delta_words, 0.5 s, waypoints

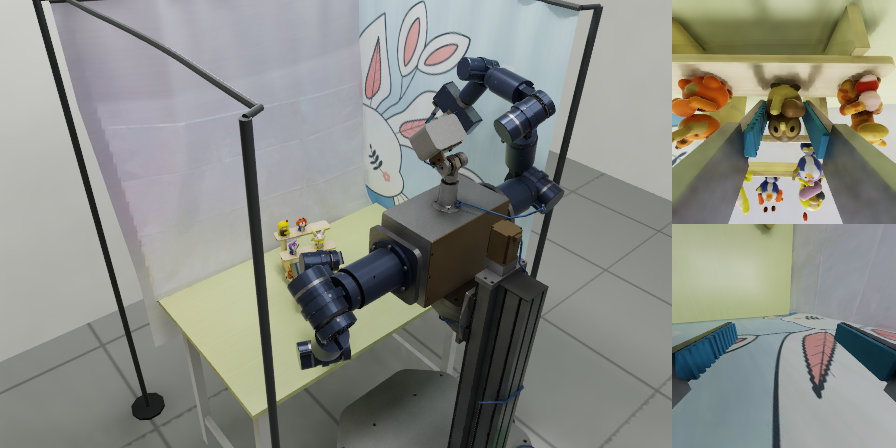R 336 854 1787, -36 84 41, -54 -55 63, 92. L -99 1271 1604, -30 63 72, -92 0 -39, 32. Camera 1345, 0 56 83, 100 0 0

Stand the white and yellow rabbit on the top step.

R right 0 tipaway 0 close 1 L left 2 tipaway 0 open 14
